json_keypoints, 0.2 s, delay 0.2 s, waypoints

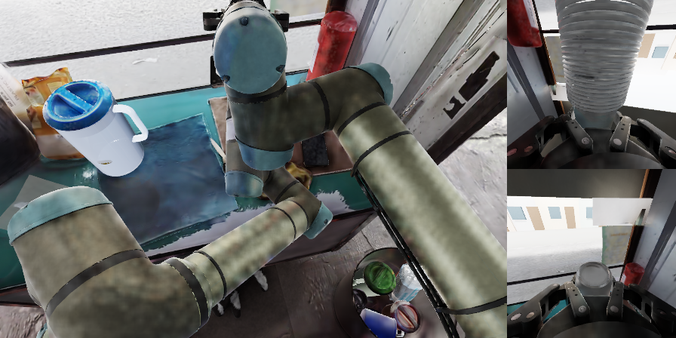R 660 -4 1287, 91 0 -42, -1 -100 -3, 64. L 657 -2 1237, 90 -3 43, 0 100 5, 78. Camera 150 -1 1607, 48 -2 -88, -3 -100 0
{"right": {"points": [551.3, -4.3, 1338.2, 660.5, 37.8, 1288.5, 659.4, -46.2, 1286.1]}, "left": {"points": [548.9, 0.7, 1185.7, 657.6, 46.5, 1239.3, 657.3, -51.3, 1234.1]}}

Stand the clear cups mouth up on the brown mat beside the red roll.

{"right": {"points": [557.0, -29.1, 1329.7, 666.0, 12.4, 1293.7, 665.7, -27.5, 1274.3]}, "left": {"points": [555.0, 36.1, 1194.2, 663.8, 38.1, 1252.5, 663.6, -13.3, 1225.7]}}
